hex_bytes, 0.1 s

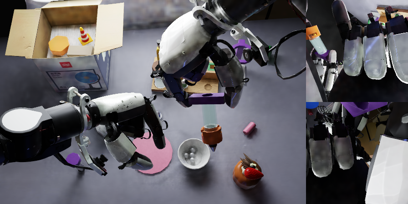R 56 486 262, 8 66 -75, 92 -35 -20, 59, tips 38 113 70, 42 30 76, 22 73 5, 37 71 -9, 48 71 -25. L -43 580 202, 85 14 -50, 45 28 85, 33, tips 44 -101 71, 44 -42 73, 22 -72 11, 34 -72 -3, 47 -70 -18. Camera 712, -7 88 47, 100 8 0

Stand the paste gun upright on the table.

80080080080080080081C8008008008008008008008008008008008008008008007E97DB83780E7287788D4800800800800800800800800800800800800800800800
